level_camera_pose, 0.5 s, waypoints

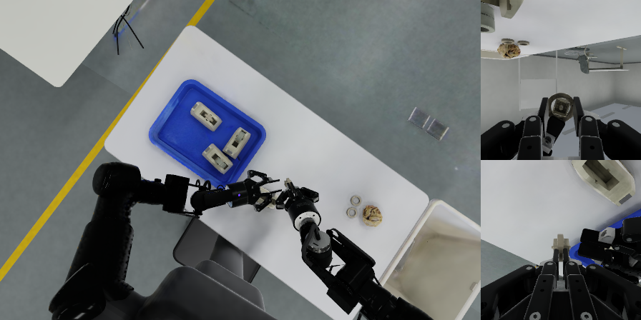R 159 827 -57, -9 87 49, -98 0 -19, 8. L 119 858 -55, 94 30 18, -18 0 98, 30. Camera 1003, 0 100 3, 100 0 0
R540707236491587549402500481008 L530715236594530518482500598030

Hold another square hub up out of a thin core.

R540707236490587549402500480000 L530714235594531517482501598029
